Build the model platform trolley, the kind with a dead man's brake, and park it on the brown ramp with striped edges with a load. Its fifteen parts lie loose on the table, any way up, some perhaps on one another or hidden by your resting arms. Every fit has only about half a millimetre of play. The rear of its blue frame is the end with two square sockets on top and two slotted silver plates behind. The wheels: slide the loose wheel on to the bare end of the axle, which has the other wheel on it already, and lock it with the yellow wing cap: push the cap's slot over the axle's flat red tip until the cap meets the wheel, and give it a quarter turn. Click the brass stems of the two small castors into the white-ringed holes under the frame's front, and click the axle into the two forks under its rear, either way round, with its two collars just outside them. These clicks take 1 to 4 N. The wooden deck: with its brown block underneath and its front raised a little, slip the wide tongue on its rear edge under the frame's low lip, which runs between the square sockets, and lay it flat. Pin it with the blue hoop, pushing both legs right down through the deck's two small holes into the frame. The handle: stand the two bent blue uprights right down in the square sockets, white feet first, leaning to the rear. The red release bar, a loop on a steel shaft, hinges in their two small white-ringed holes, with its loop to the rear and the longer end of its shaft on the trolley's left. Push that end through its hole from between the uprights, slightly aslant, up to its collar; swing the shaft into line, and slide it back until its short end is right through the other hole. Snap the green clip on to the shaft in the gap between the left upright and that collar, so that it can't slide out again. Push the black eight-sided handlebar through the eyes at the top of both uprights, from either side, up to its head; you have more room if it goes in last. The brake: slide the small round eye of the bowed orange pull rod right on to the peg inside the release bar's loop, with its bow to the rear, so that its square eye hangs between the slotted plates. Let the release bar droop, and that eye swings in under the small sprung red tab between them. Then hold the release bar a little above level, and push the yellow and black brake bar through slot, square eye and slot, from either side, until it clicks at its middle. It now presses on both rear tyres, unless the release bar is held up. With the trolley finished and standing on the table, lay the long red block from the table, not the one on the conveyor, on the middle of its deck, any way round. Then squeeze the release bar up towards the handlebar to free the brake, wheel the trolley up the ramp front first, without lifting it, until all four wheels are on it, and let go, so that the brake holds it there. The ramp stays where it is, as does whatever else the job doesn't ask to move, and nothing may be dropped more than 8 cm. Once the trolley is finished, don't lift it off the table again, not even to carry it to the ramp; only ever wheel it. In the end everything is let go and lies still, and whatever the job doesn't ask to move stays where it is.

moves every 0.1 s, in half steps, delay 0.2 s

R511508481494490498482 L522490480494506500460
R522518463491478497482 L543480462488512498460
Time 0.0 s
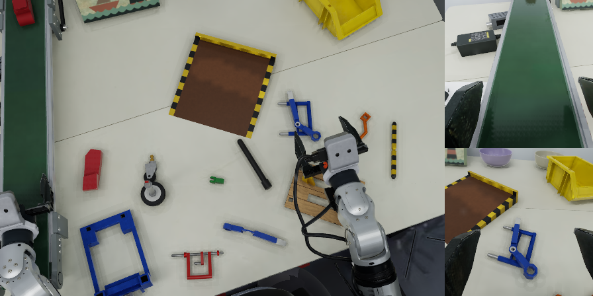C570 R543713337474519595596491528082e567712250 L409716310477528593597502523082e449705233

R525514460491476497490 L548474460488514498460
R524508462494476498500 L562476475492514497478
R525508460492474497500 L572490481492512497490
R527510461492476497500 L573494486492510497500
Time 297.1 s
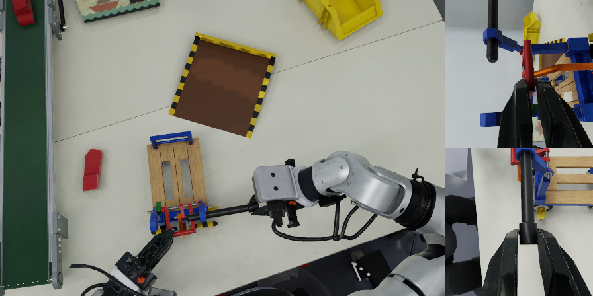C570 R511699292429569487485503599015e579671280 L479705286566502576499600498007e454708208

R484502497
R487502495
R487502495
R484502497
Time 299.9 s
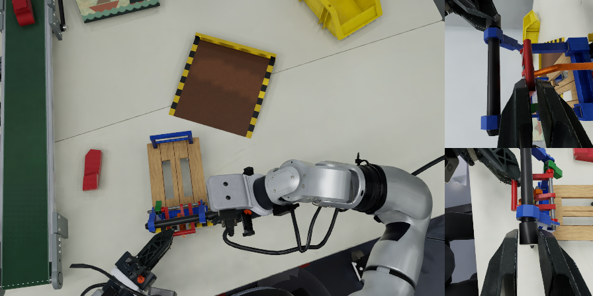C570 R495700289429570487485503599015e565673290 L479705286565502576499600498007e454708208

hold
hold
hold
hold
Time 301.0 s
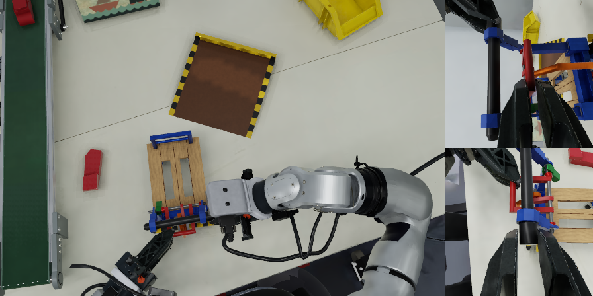C570 R494700289428569492485496599015e565673290 L479705286565503576498600498007e454708208

hold
hold
hold
hold
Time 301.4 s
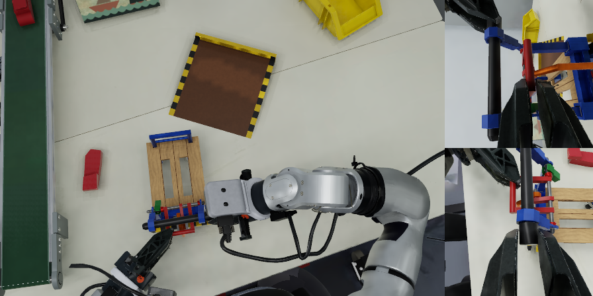C570 R494700289428569492485496599015e564674290 L479705286565503576498600498007e454708208

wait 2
R500498500500500500517 L503500499500502500514
R500500500500500500517 L502500501500500500513
R502500501500500500513 L499504502497500501509
R503502503 L492508504496496501500
R504502501 L493508502
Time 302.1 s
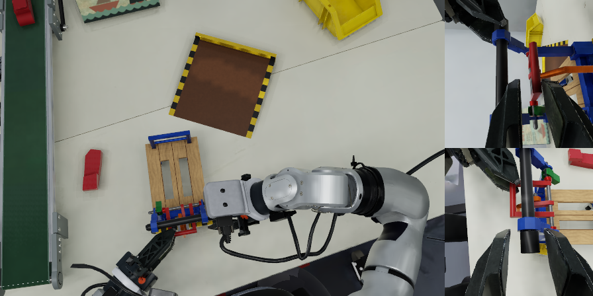C570 R494700289428569491485496599030e564674290 L480704285567500575499600500018e454708209

R503502503 L493508502
R504502501 L495506502
R504502501 L495504502
R504502501 L497504501
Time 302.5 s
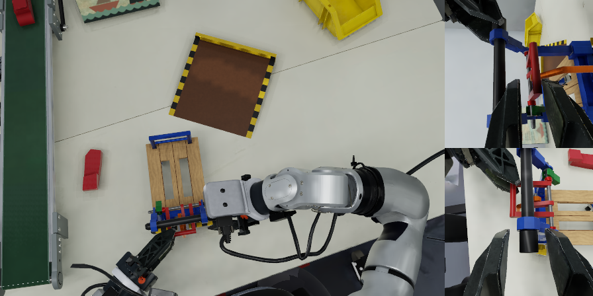C570 R494700289428569491485496599030e564674290 L480704285566501575499600499018e454708209

hold
hold
hold
hold
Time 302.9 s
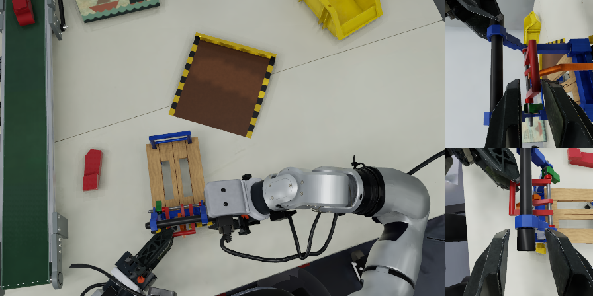C570 R494700289428569492485496599030e565673290 L479705286566502575499600498018e454708208

R512488502 L489500488
R525476502 L478498473
R533468503 L470496464
R532464499 L468490463
R510446497513496507524 L475480474498492489534
R490428492524496509524 L483472481492484480534
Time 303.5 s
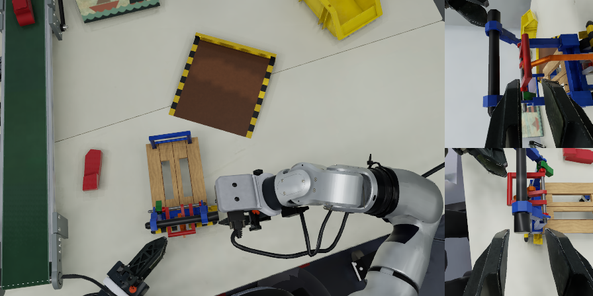C570 R500696291429570493487496599030e568670289 L475706280565503576498600497018e454706204

R484434490525496507512 L491468490492484480520
R484446492528498506500e492454499 L489468496493480478500
R481450493531500507500e493452495 L486468497490478473500
R477464492535500508500 L482472498485474469500
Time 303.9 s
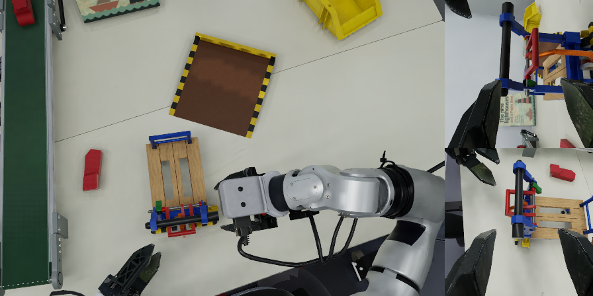C570 R498684290426567503485479597054e567663289 L472702278558501582510599492050e455703198

R476480489535498508500 L481474500485474469500
R476494491537498509500 L480480503486472467500
R474500491539498510500 L481484506486472467500
R475512493541500510500 L480492510484472469500
